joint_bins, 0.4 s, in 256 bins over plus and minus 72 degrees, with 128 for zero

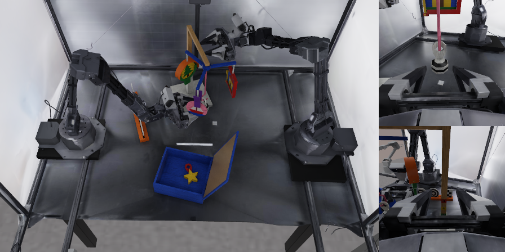R joints -57 24 7 97 78 -125, 297 -32 262, -33 94 1, 94 33 4, 50. L joints 5 17 46 -15 -56 8, 93 -12 135, 31 -94 -14, -95 -31 -1, 54. Camera -742 4 1206, 57 1 -82, 3 -100 0

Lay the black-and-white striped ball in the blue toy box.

128 128 128 128 128 128 226 129 131 124 129 130 128 243
